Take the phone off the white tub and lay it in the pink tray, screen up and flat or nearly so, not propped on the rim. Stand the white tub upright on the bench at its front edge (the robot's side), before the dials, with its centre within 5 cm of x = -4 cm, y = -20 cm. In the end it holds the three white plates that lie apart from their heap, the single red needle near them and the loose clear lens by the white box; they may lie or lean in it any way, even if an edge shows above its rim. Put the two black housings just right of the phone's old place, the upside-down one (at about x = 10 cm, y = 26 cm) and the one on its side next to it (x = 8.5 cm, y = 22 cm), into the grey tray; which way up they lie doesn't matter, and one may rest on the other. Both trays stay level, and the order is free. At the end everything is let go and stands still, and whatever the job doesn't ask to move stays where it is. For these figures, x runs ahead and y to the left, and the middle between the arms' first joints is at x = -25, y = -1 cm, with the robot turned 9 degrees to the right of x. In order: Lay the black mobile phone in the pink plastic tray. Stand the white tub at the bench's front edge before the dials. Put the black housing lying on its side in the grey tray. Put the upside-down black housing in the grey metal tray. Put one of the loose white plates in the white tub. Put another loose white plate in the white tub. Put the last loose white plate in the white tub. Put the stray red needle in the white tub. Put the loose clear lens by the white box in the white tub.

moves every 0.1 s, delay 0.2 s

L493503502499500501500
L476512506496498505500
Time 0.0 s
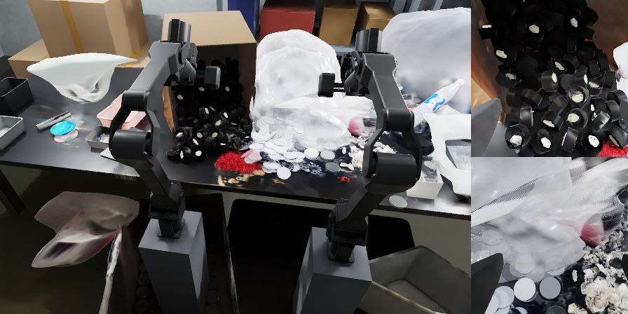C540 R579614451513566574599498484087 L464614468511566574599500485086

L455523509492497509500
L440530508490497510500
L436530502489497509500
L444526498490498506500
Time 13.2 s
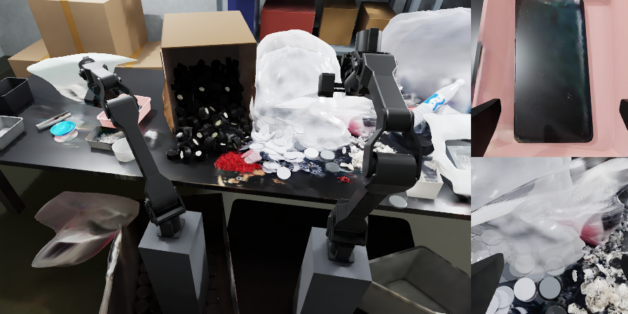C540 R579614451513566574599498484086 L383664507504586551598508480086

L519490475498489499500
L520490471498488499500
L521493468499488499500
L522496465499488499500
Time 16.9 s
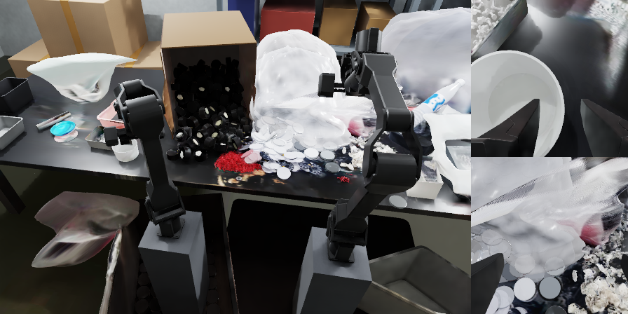C540 R579614451513566574599498484086 L409670463478588543594507535029

L500506501
L500505501
L500505500
L500504500
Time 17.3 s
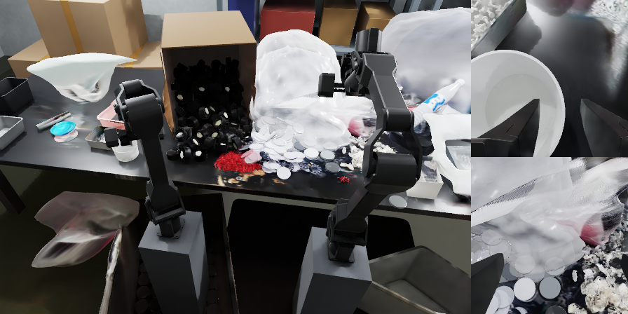C540 R579614451513566574599498484086 L409671463478588543594507535029

L501504500
hold
hold
hold
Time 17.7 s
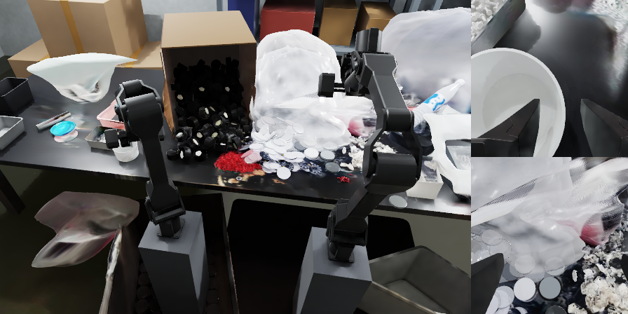C540 R579614451513566574599498484086 L409672463478588543594507535029

L500501499500500500494
L500500500500500500494
L500500500500500500488
L500499501500500500488
L500500500500500500490
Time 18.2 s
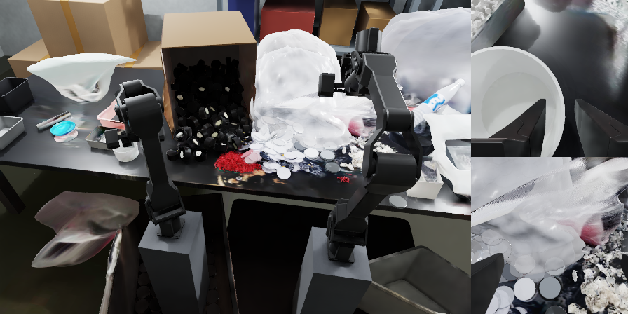C540 R579614451513566574599498484086 L409673463478588543594507535019

L500500500500500500495
L500501499500500500495
hold
hold
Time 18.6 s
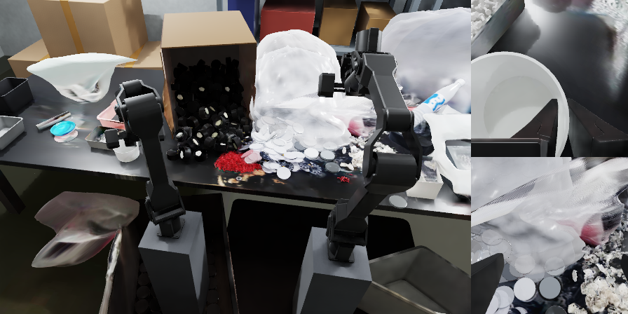C540 R579614451513566574599498484086 L409673463478588543594507535004

hold
L500500500500500500504
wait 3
L501493497
L505477489
L511461478
L515453471
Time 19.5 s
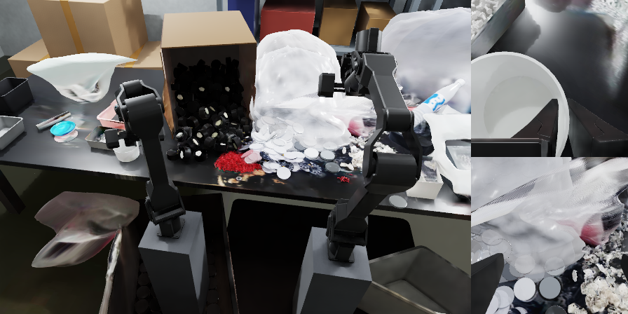C540 R579614451513566574599498484086 L409671462478588542594507535004

L516458469
L512471478
L505488490
L501497499
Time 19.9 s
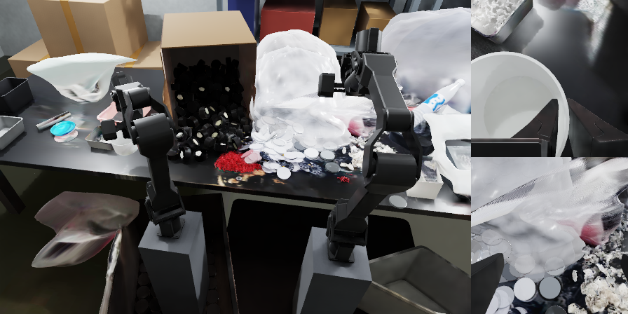C540 R579614451513566574599498484086 L415655451478588542594507535004

hold
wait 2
L503500501
L509500504500503500500
L518500509500507500500
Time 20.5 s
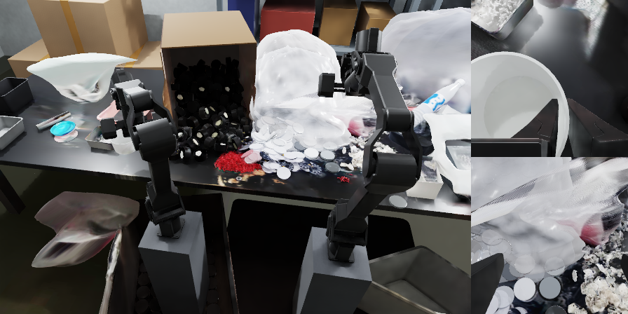C540 R579614451513566574599498484086 L416653450478588543594507534004

L527500513500510500500
L537501515500513500500
L546501516500516500500
L554501514500519500500
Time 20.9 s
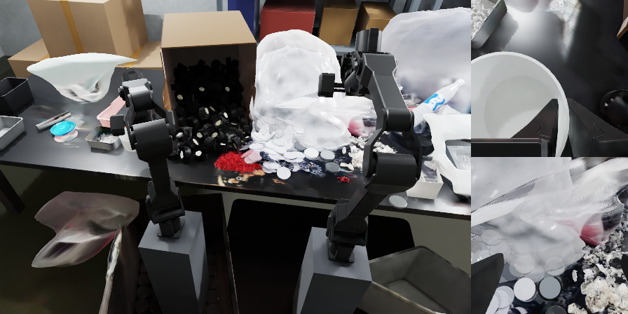C540 R579614451513566574599498484086 L424653454483588545597507524004

L561502511500521500500
L567502507500522500500
L571502501500523500500
L574502494500524500500
